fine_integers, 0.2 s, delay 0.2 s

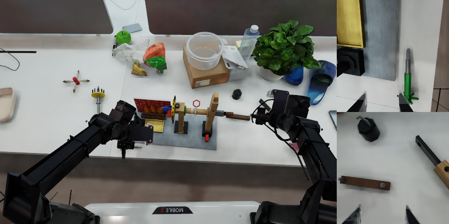R 366 -351 109, 61 11 -78, -7 -98 -20, 41. L 300 153 95, 26 -11 -96, -96 8 -27, 31. Camera -20 -14 863, 48 3 -88, -2 -100 -4
36550,-35145,10938,-28114,1982,-9530,4099,30021,15291,9490,-20138,22121,-3895,3092

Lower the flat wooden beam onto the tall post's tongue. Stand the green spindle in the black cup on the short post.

38299,-39162,9013,-29418,-2814,-7734,4224,27950,17441,7295,-19560,21002,-1492,3226
